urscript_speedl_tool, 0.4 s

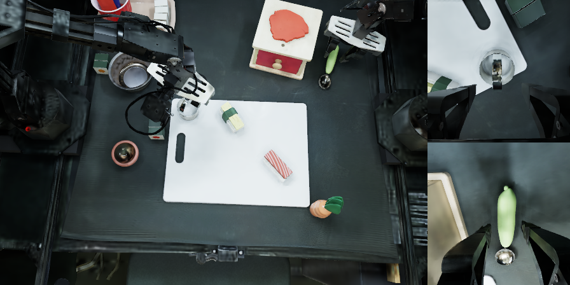R 325 821 484, -19 98 6, 93 20 -31, 37. L -71 755 337, 0 100 1, -85 -1 53, 55. Camera 845, -1 96 28, 100 1 0

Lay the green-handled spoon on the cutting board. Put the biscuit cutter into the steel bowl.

speedl(in_tool([0.003, 0.000, 0.006, 0.00, 0.00, 0.00]), a=5) # right
rq_move(99) # right
speedl(in_tool([0.001, 0.001, 0.008, 0.00, 0.00, 0.00]), a=5) # left
rq_move(27) # left
